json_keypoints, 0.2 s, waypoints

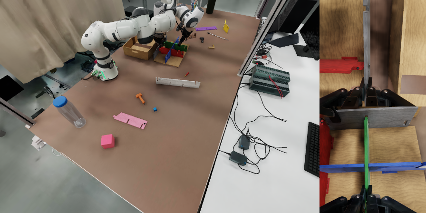R 378 69 73, -40 -4 -92, -10 100 0, 7. L 213 -23 66, 0 0 -100, -99 -12 0, 7. Camera 852 -1152 858, -30 50 -81, 88 48 -2
{"right": {"points": [425.7, 73.7, 182.8, 378.8, 55.8, 72.9, 376.3, 82.4, 73.0]}, "left": {"points": [213.5, -23.9, 185.7, 200.0, -25.0, 65.8, 226.6, -21.9, 65.7]}}

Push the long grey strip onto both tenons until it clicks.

{"right": {"points": [425.7, 73.5, 182.8, 378.5, 58.8, 73.0, 376.6, 79.0, 73.0]}, "left": {"points": [216.3, -22.0, 186.8, 206.5, -22.8, 66.8, 226.4, -20.7, 66.8]}}
